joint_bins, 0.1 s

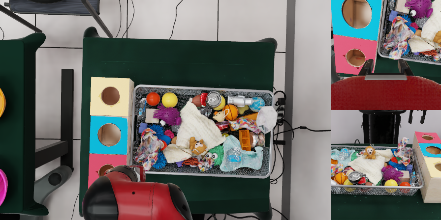R joints 4 -55 -8 115 1 29 92, 491 133 258, 1 -4 -100, 9 -100 4, 46. Camera 675 33 1031, -1 -1 -100, -3 -100 1

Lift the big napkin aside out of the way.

128 129 128 128 128 128 131 255
